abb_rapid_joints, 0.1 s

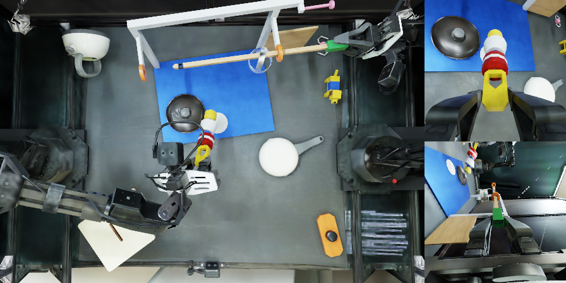R joints -98 8 41 79 101 131, 271 -288 226, -14 99 1, 1 0 100, 20. L joints -17 10 11 43 65 -135, -1 23 147, 55 -31 -78, 5 -91 40, 32. Camera 3 -10 870, 6 1 -100, 0 -100 -1
T_ROB_R: MoveAbsJ [-98.4,7.6,40.7,79.1,100.6,131.3], vmax, fine, tool0;
T_ROB_R: g_MoveTo 19.9;
T_ROB_L: MoveAbsJ [-16.5,10.2,10.5,43.2,65.0,-135.5], vmax, fine, tool0;
T_ROB_L: g_MoveTo 31.5;

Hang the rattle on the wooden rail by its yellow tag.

T_ROB_R: g_MoveTo 7.4;
T_ROB_L: MoveAbsJ [-11.9,7.8,11.2,36.4,64.6,-137.6], vmax, fine, tool0;
T_ROB_L: g_MoveTo 20.3;
